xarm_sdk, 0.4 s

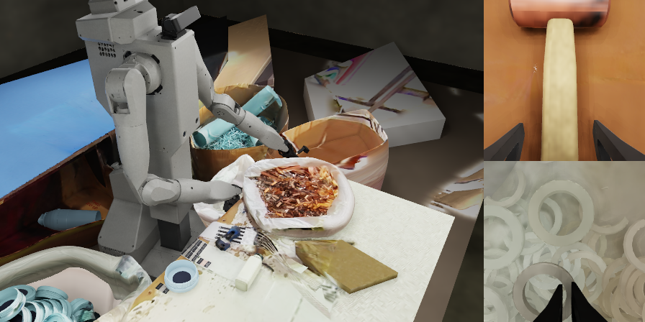R 285 125 -252, -9 38 -92, 99 14 -4, 7. L 488 647 -271, 42 35 -83, 64 -77 0, 59. Camera 886 -1454 1222, -28 78 -56, 94 34 0
right.set_servo_cartesian([285.0, 125.2, -251.6, -177.4, -23.0, 96.8])
right.set_gripper_position(69)
left.set_servo_cartesian([488.2, 646.8, -270.8, -179.8, -33.4, 39.5])
left.set_gripper_position(556)

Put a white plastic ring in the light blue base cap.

right.set_servo_cartesian([288.5, 120.7, -233.9, -177.9, -22.4, 97.0])
right.set_gripper_position(0)
left.set_servo_cartesian([488.2, 646.8, -270.8, -179.8, -33.4, 39.4])
left.set_gripper_position(564)
